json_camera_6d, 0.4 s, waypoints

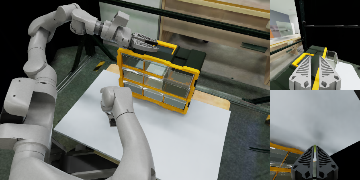R -111 90 1039, -8 16 98, -99 10 -10, 10. L 87 -195 904, 94 26 20, -6 74 -67, 36. Camera 897, 0 -67 -74
{"right": {"position": [-0.111, 0.090, 1.039], "rotation": [0.118, 0.981, -0.152, -0.990, 0.104, -0.099], "gripper": 0.010}, "left": {"position": [0.087, -0.195, 0.904], "rotation": [0.327, -0.621, -0.712, -0.063, 0.738, -0.672], "gripper": 0.036}}

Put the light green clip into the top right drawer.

{"right": {"position": [-0.044, -0.010, 0.984], "rotation": [-0.170, 0.985, -0.028, -0.969, -0.162, 0.185], "gripper": 0.000}, "left": {"position": [0.087, -0.195, 0.905], "rotation": [0.326, -0.621, -0.712, -0.063, 0.738, -0.672], "gripper": 0.038}}
